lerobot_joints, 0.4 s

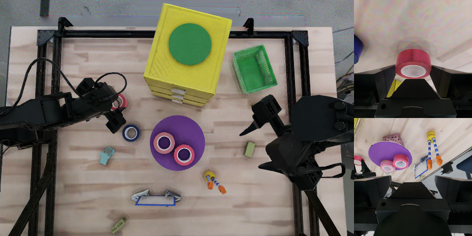R joints -4 68 74 -64 -19 -28, -34 -177 265, -29 53 -80, -87 -49 -1, 78. L joints 17 78 29 -14 -11 -20, 109 201 34, 32 -39 -87, 77 64 0, 58. Camera 1 3 699, 8 -2 -100, 0 -100 2
{"right_j1.pos": -3.7, "right_j2.pos": 68.5, "right_j3.pos": 74.4, "right_j4.pos": -64.4, "right_j5.pos": -18.5, "right_j6.pos": -28.1, "right_grip.pos": 99, "left_j1.pos": 16.6, "left_j2.pos": 77.8, "left_j3.pos": 28.8, "left_j4.pos": -13.8, "left_j5.pos": -11.4, "left_j6.pos": -19.6, "left_grip.pos": 74}

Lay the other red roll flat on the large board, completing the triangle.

{"right_j1.pos": -3.7, "right_j2.pos": 68.5, "right_j3.pos": 74.4, "right_j4.pos": -64.4, "right_j5.pos": -18.5, "right_j6.pos": -28.1, "right_grip.pos": 100, "left_j1.pos": 16.3, "left_j2.pos": 74.4, "left_j3.pos": 32.2, "left_j4.pos": -20.5, "left_j5.pos": -11.8, "left_j6.pos": -19.9, "left_grip.pos": 59}
